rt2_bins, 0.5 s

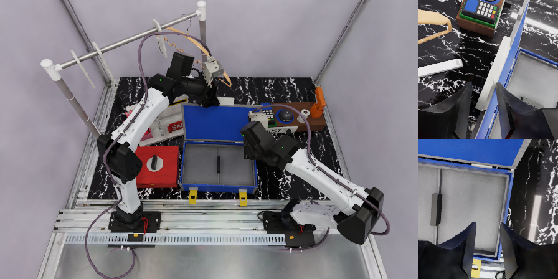R 224 -146 183, 63 7 -77, 10 -100 -1, 30. L 386 -10 290, 26 -83 -49, -94 -34 8, 30. Camera -171 12 947, 50 0 -86, 0 -100 0

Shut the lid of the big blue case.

0 128 128 128 128 128 128 163 88 130 135 128 85 111 165
